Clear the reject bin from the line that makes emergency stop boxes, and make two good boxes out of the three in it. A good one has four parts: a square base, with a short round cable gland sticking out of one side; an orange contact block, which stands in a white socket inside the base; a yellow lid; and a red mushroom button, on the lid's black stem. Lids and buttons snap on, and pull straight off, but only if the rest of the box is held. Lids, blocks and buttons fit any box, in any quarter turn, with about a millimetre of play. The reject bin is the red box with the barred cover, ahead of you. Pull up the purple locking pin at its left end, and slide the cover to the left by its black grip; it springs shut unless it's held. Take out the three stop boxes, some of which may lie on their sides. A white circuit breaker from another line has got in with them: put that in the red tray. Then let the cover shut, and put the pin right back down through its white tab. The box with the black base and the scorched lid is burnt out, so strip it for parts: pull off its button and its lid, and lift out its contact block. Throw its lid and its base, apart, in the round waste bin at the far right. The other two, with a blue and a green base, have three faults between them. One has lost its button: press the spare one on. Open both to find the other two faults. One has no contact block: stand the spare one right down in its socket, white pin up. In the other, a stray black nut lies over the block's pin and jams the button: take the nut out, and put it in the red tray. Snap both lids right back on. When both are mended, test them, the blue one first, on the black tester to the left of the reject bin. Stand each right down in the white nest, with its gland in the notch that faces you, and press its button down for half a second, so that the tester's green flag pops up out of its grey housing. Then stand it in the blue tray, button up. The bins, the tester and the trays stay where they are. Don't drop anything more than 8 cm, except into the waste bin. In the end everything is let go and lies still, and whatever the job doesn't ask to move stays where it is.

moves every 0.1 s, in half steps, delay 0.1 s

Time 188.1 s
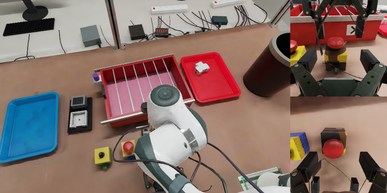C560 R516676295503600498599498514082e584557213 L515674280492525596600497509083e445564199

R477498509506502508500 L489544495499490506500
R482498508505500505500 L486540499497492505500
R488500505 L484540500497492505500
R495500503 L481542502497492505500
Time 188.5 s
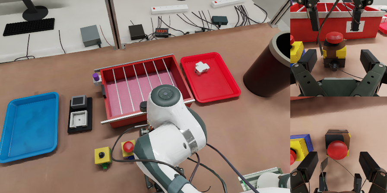C560 R513675295500600499599500513082e583557213 L516678280492524597600497509083e448567199

L483542504497492505500
L482544506497492505500
L482542506497492505500
L484536504497492505500
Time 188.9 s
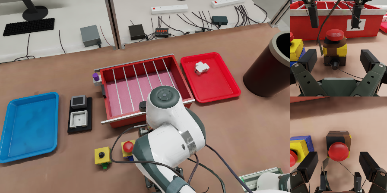C560 R513676296500600500599500513082e583558212 L515680281491524597599497510083e448569199

R501498496 L484532504497492505500
R501498496 L485528502495494505500
R501498496 L483526502495494505500
L483526502495494505500
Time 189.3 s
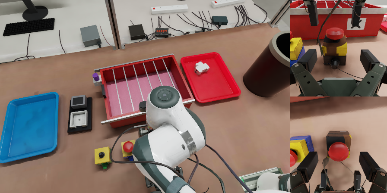C560 R512676296500600500599500513082e583558212 L515681281491524597599497510083e449570199

L484526500495494505500
L488522497495494505500
L495514497497496503500
L499504496
